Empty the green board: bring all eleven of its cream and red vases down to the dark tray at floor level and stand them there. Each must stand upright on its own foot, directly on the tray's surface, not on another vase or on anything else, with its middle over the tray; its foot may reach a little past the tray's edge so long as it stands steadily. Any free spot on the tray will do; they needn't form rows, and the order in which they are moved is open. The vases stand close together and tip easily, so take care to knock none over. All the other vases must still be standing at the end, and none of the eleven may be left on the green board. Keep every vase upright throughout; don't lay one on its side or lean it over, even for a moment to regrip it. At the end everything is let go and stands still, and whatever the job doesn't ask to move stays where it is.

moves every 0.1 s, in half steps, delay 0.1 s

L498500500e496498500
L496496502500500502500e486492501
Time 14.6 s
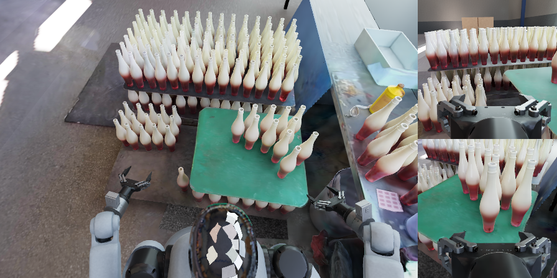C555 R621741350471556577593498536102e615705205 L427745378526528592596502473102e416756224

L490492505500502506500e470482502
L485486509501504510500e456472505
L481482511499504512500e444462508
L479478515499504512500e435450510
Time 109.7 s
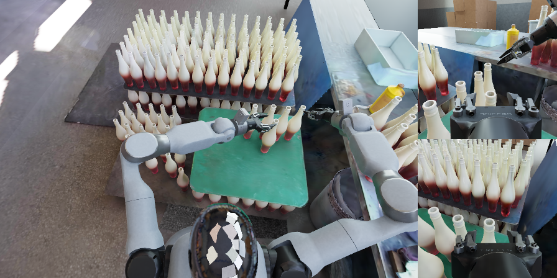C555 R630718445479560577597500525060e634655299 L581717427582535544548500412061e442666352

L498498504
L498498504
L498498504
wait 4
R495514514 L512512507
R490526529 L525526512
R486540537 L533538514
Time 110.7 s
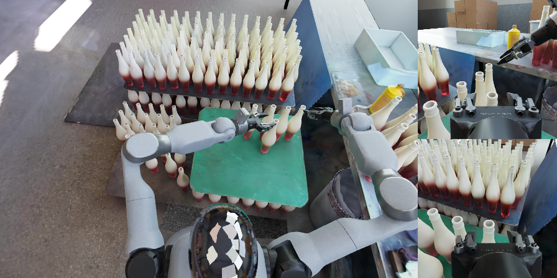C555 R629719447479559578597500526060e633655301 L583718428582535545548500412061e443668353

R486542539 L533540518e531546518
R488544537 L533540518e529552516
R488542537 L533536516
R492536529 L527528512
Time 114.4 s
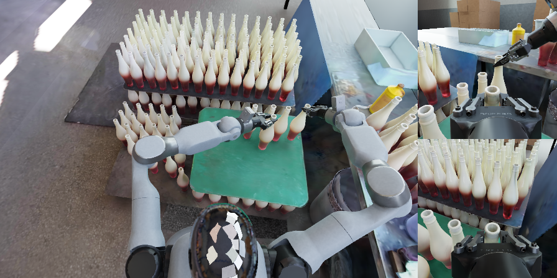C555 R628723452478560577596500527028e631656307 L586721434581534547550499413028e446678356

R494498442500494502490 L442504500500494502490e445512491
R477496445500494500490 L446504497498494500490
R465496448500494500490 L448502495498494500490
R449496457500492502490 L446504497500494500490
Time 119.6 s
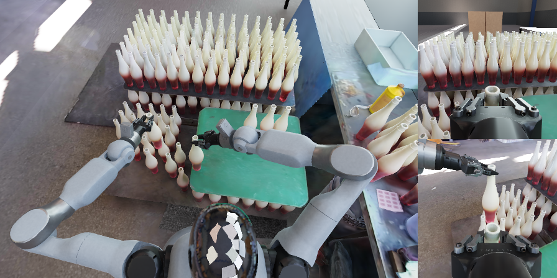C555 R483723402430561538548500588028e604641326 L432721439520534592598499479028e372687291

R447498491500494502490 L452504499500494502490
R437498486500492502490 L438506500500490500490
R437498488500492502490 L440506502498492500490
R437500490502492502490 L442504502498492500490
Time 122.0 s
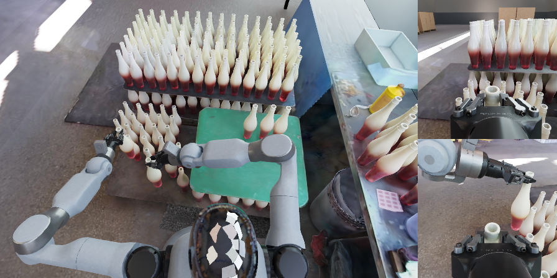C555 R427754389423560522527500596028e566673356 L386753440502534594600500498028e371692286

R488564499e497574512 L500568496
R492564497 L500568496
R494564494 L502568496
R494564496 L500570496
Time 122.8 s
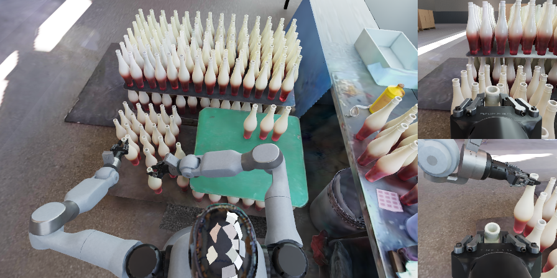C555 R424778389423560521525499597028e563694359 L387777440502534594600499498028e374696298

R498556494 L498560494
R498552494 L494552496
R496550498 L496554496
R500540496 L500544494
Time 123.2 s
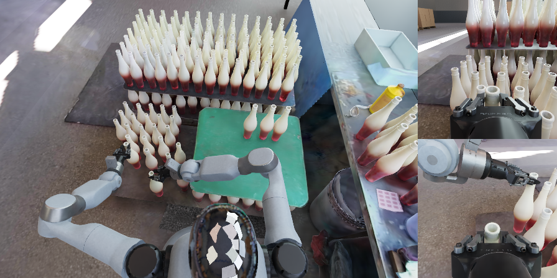C555 R424790389423560521526500597028e561701358 L387788440502534594600499498028e377697306

R500532496 L498536496e516502531
R496530496 L496532498e518500535
R498534494 L502534498
R498522494 L496524496
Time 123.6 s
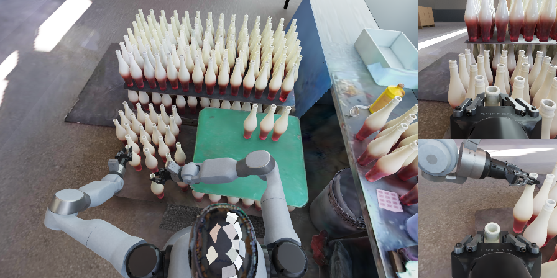C555 R425796389423561521526500597028e559705358 L387795440502534594600499498028e380699312

R496516496 L496522496
R496516496 L498520496
R498516494 L498520498
R498514494 L500516498e511500519
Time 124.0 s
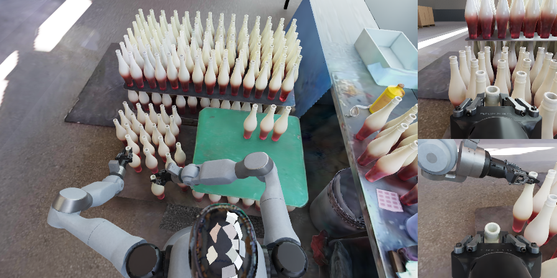C555 R425800389423561521526500597028e558708358 L386798439502535594600500498028e381700314

R496510496 L500512498e511496521
R496506494 L500508498
R496506494 L496510498
R496510494 L498510500
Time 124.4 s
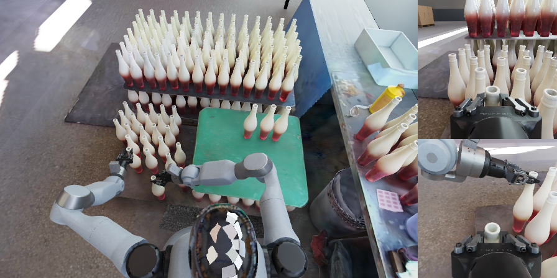C555 R425802389423561520526500597028e558709357 L387800440502534594600500498028e382700316

R496510496 L500514498
R496502496500500502534 L500510498500498500535
R496502494500500502534 L498506498500498500535
R497502492500500502529 L500506498498498500530
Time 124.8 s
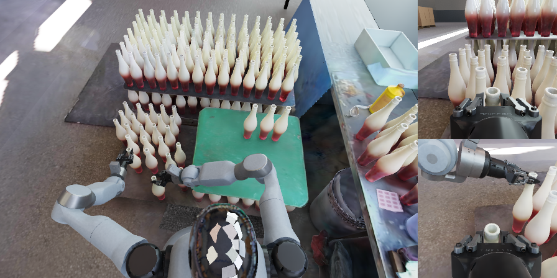C555 R424802389423560521526500597040e558710357 L387800440502533594600500498040e383701317

R499506492498498500511 L498512494496500500512
R499506490 L499514492
R502506496 L499514492
R500506496 L497514492
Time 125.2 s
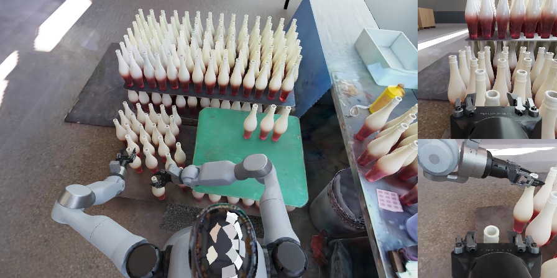C555 R424802389422560520525500597060e558710357 L387800441502533594600500498061e383701317

R500506494 L497514492
R502506494 L497514490
R501508492 L497514492
R501508492 L497514492
R501510492 L499514492
R501510492 L499514492
R502508494 L499514492
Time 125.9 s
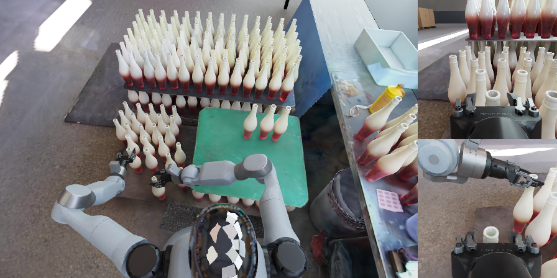C555 R424802389422560520525500597060e558710357 L386800441502533594600500498061e383701317

R502506494 L499516492
R502506494 L499516492
R502506496 L499512492
R502506496 L499512492
R502506496 L499512492
R502506496 L499512492
R502506496 L499512492
R502504496 L498512494
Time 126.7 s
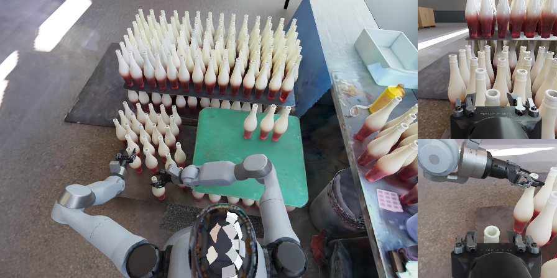C555 R424802389422560520525500597060e558711357 L387800440502533594600499498061e383701317

L498508494
L498506496
L500504498
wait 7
R510478497 L499480490
R518458497500502500500 L499458480
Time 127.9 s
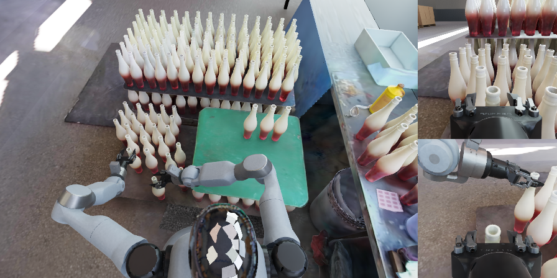C555 R424803388423560520525500597060e559710357 L386801439502535594600500498061e382700316

R536426504502504502500 L515426477502502500500
R550408505502504502500 L537410478502506498500
R573410515500506502500 L572412491502508498500
R584416525500508502500 L592420504502510498500
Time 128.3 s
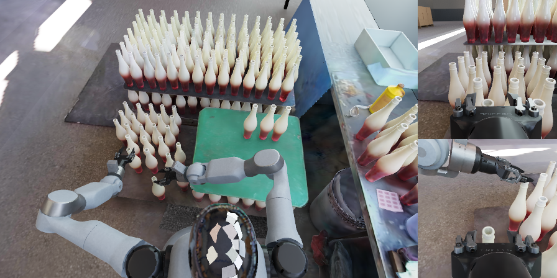C555 R433790388423560522528500596060e569701358 L390788435503535594600500497061e378692308

R592426532500510500500e587434484 L611428511502514498500
R590424530502508502500e585436479 L603428510502512498500
R594426530502508500500 L605430509502512498500e497484490
R596432530500510500500 L605428511502514498500e500486494
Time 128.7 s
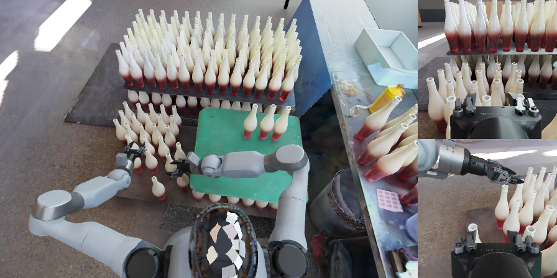C555 R452776394425560527534500594060e587690354 L410775436510535593599500489061e377686305

R592428530500512502500 L605426511502514498500
R594428532500512502500 L605424513502514500500
R592426530502512500500 L609424513502516500500
R592426532502512500500 L605424513502516500500
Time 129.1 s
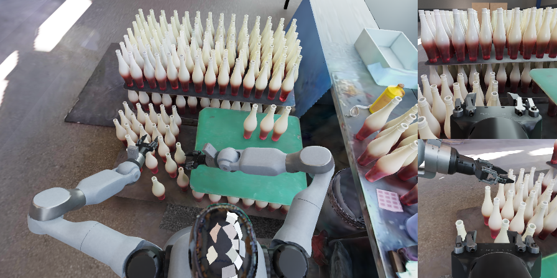C555 R469765399427560532540501591060e601682347 L427764438518536592598500481061e377683305

R592426532502512502500 L603424512502516498500
R594428534502512502500e570482439 L603426512504516498500
R594430532500512500500e566484438 L603426512504516500500
R592424534502514502500 L603428512502516500500
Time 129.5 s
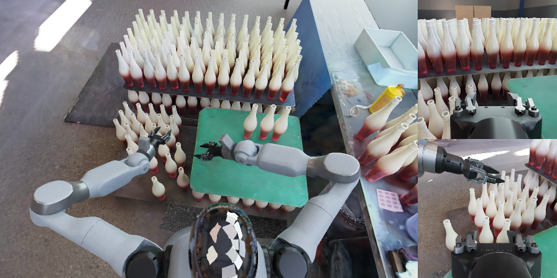C555 R491751406431561539549500587060e617675335 L450749440529535589595500469061e381677310

R592420534502514502500 L603424512502518500500
R592424532502514502500 L603424512502518500500
R592422536502514502500 L603424512502516498500
R592424534502514502500 L601424512502516498500e528480532
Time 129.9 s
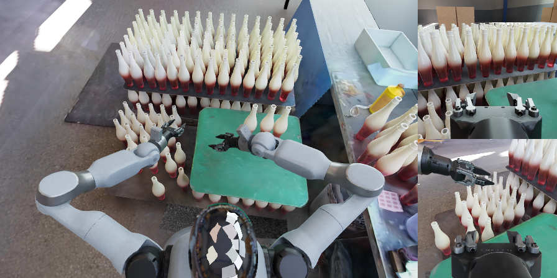C555 R510737412435561545557500582060e628672322 L471736442539536585591499459061e386671316

R586428537502514502500 L591430510504516500500e528482528
R580434533502512502500e519472453 L583436513504514500500
R568444528502510502500e512470461 L567452510502510500500
R562454526504510500500 L555456509502508498500
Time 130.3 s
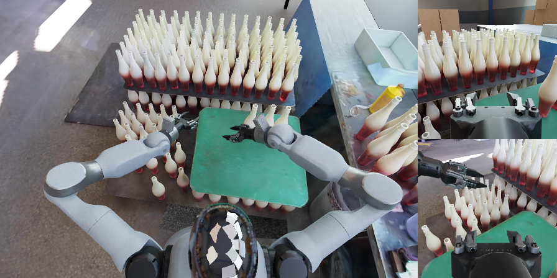C555 R526726417438561550563501577060e633669313 L488724443547535581586500450061e392667322

R558464522502510500500 L547468507500508498500
R557472520500508502500 L545472507502508500500
R560478522502508502500e506484476 L547476507502506500500
R562482524502510500500e504480476 L548480505502506500500
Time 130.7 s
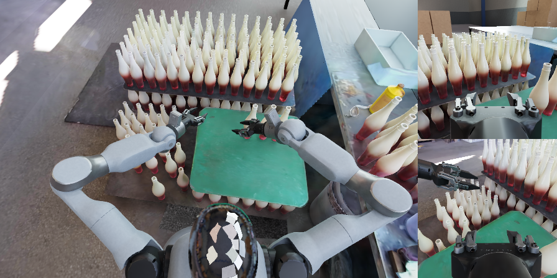C555 R536720420441560553567500574060e635668308 L497720444551535579584500446061e396664326

R562484524502510500500 L548484505502508500500
R562486524502510502500 L547490507500508498500
R564494522500510502500 L547492507500508498500
R562494522500508500500e503488484 L549492507500506500500
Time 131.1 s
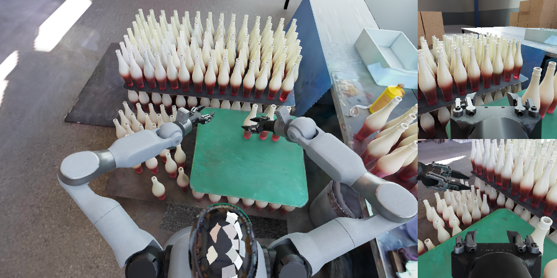C555 R549719425445560557572500569060e637666303 L508717445556535576581500441061e401663331

R562494522500508500500e499482486 L548494505500506500500
R562490524502508500500 L550494505502508500500
R560490524504508502500 L547496507500506498500
R562492526504508502500 L549494507500506498500
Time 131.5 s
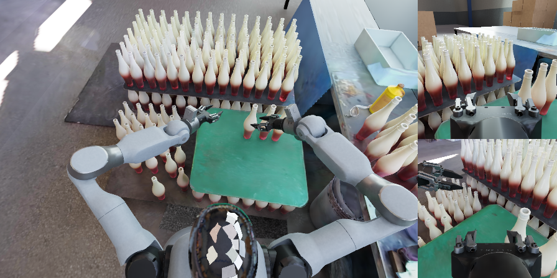C555 R561719428448561560575500566060e637665301 L517717446559535573578500437061e407663335

R562492524502508502500e499490490 L550494505502508500500
R562492524502508502500e497484492 L548496505502506500500
R562490524502508500500 L549496507500506500500
R562490524502508500500 L549494507500506498500
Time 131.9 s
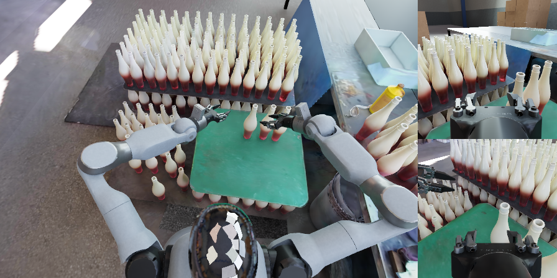C555 R573719432451561562579501562060e638664299 L527717447562535570575500434061e413663340

R562490524502508502500 L549492507502506498500e525512520
R564494522502508502500 L548494505500506498500
R564496524502508500500 L548496505500506500500
R562496522502506500500e494486502 L549494507502506500500
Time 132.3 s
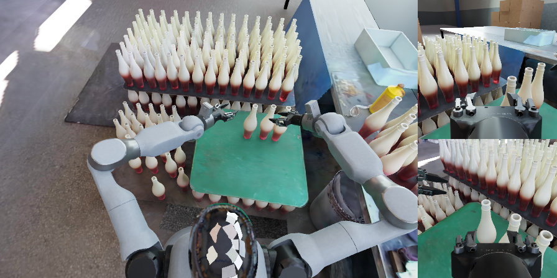C555 R584718435454561565582501558060e638664298 L537717448565535567572500431061e419664344

R562494522502506500500e492484504 L549496507500506498500
R564492524502508500500 L549494507500506498500
R562490524504506502500 L549494507
R558494522502506500500 L546494505500504500500
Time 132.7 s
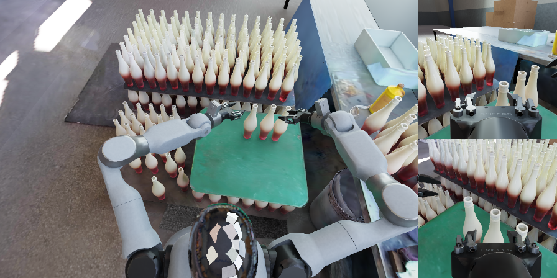C555 R596718439456561567584501554060e637663299 L547717449568535565569500428061e426665347

R539498516 L528496504
R531496514 L522494507
R533498512 L524496504502502498500
R537496514502504500500 L528496500e513516509
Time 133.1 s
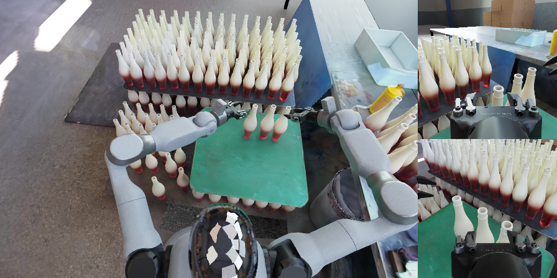C555 R604718442458561567585501553060e636662301 L553717450569535564568500427061e430666349

R529496512e492486506 L520496503
R521496511e492486506 L516494503500502498500
R519494509 L514494503
R514492507 L510494503
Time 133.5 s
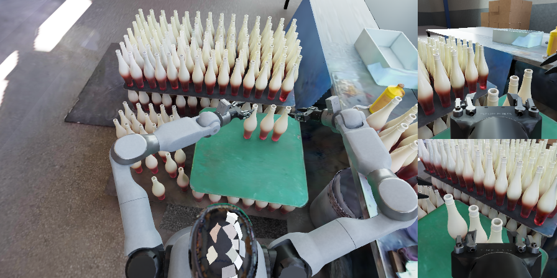C555 R609719443459561568586501551060e635661302 L557717450570535563567499426061e433668351

R512496507 L510496501
R512496507502502500500 L510496501
R512496507 L508496501e500516504
R510496505 L508496499e498518504
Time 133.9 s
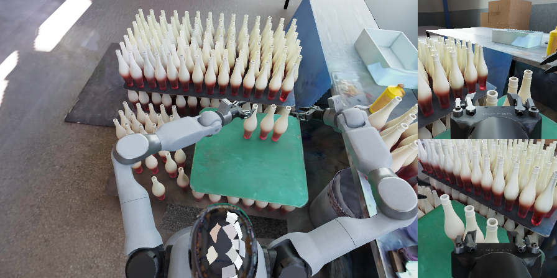C555 R611718444460561568586500551060e635661303 L558717450570535563567500426061e434668351

R508496505 L506496502
R504494504e494490502 L502494504
R500494504e494490500 L500494502
R500492504 L500496500
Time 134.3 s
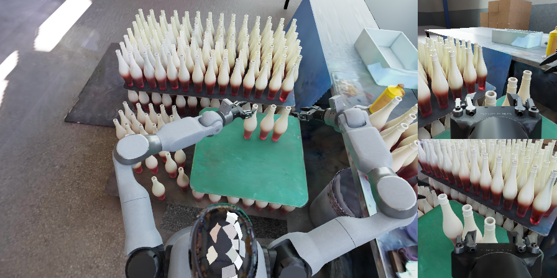C555 R612719444460561568587501550060e635661303 L559717450570534563567499426061e434670352

R500490504 L500496500
R500490504 L500496500
R500492504 L500496500
R500492504
R500492504
R500492504
R500492504
R500494502
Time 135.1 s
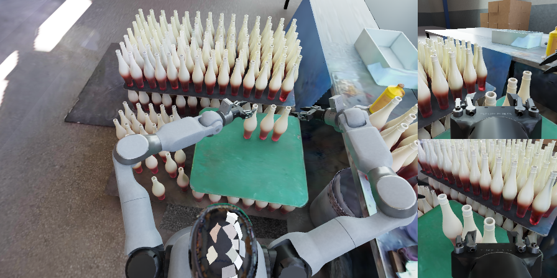C555 R613719444460561569586500550060e634660303 L559717450570534563567499426061e434670352

R500496500
hold
hold
hold
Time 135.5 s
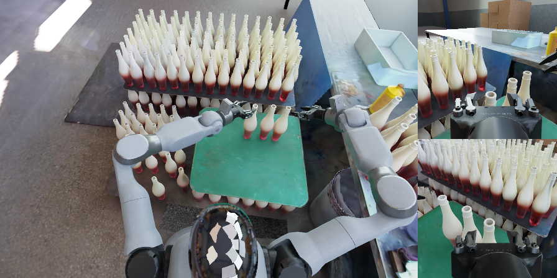C555 R613718445460560569586500550060e634660304 L559717450570534563567499426061e435670352

hold
R491512513 L511514509
R482526525 L521526519
R476538532 L529538522
R476540534 L528542526
R478542533 L526542528
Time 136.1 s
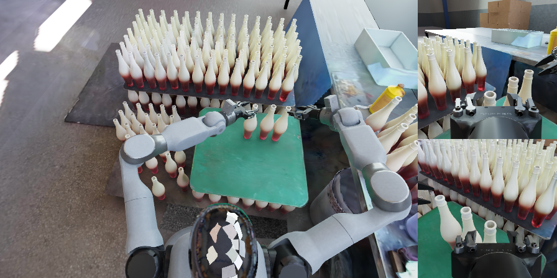C555 R609722449460560569586500550060e632661308 L564721453570534563567499426061e439674354

R478542533 L524540527e533544514
R484534527 L519530523e523542511
R487526521 L517524517
R495514512500500500460 L510510507500502500460
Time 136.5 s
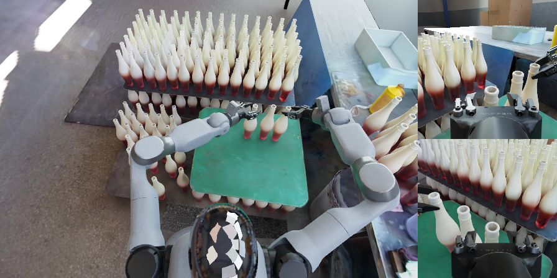C555 R605729455460560569586500551060e629662315 L568728458570534563567500426061e445681356

R498506504500500500460 L502504504500502500460
R500500502502500500460 L498500502500500500460
R498498502502500500469 L500502502500500500468
R498498500500500500473 L500502500500500500474
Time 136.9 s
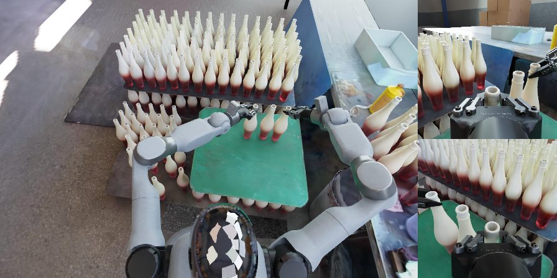C555 R605731456460560569586500551028e629663316 L569729459570534562566500425028e446682357

R498500500500500500473 L500502500500500500474
R498500500500500500473 L500502500500500500474
R498490500 L500492500
R498480500 L500484500
R498458502 L500462500
R498440504 L500440502
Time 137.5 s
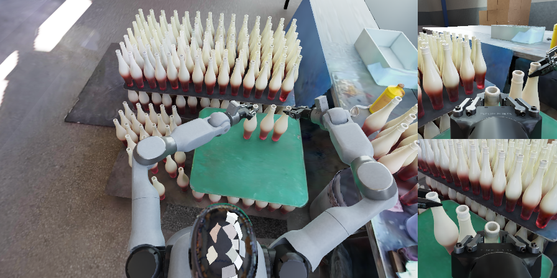C555 R605729455460561569586500551028e629662316 L569729458570535562566500425028e446681357

R500452506 L502444504e494492498
R502474506 L502466504e494504500
R500492502 L502488502
R500492502 L502492502
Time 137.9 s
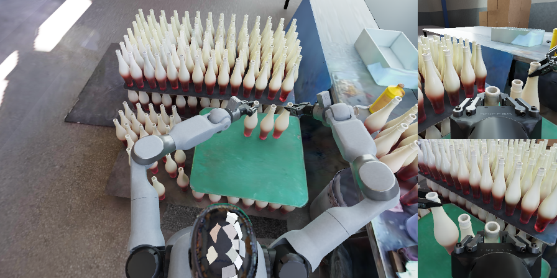C555 R605723456460560569586500551028e628660315 L569723458570535562566500425028e445680356

R500492502 L502486502
R500492502 L502486502
R500492502 L502486502
R500492502 L502486502
R500492502 L502488502
R498494502 L500490502
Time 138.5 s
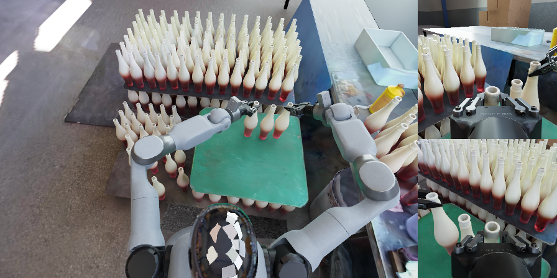C555 R605723456460560569586500551028e628660315 L569722458570535562566499425028e445680356

R498496502 L500492502
L500492502
L500492502
R499498488 L486492501
R500498474 L470494502500498500490
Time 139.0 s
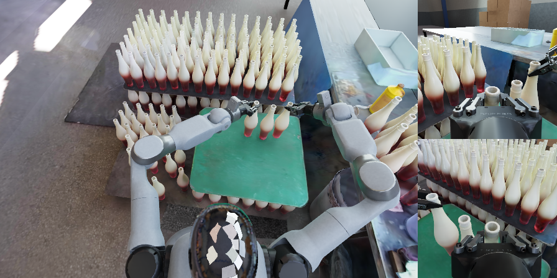C555 R605723456460560569586500551028e629660314 L569722458570534562566499425028e444680356

R499502456500498502490 L452498501500496500490
R499504448500496500490 L446500497500496500490
R490502444498494500490 L444502496500496500490
R484500445 L442502496500494502490
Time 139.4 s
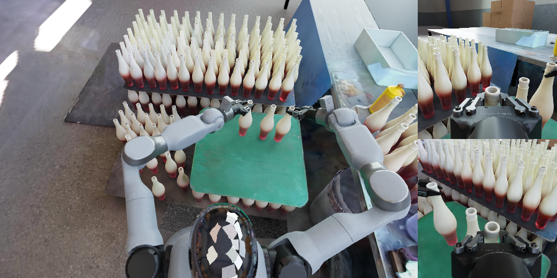C555 R605723447459560569586499552028e633661307 L559721459569534564568499427028e437679355

R473500448500496502490 L441502494500494502490e449506487
R465502450500494502490 L441502494500496500490e449510485
R453500457500494502490 L443502494498494498490
R452500463500494500490 L445504493498494500490
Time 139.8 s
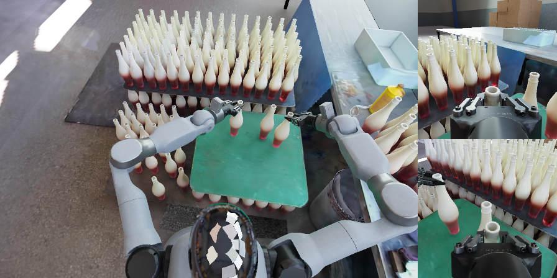C555 R601722438457560567584500554028e637662298 L546721458565534567572500430028e427679352

R446502467500494500490 L445500493500494500490
R444502471500494500490 L442500496
R440502476500494500490 L440504496500494500490
R441502480498494502490 L442502496500492500490
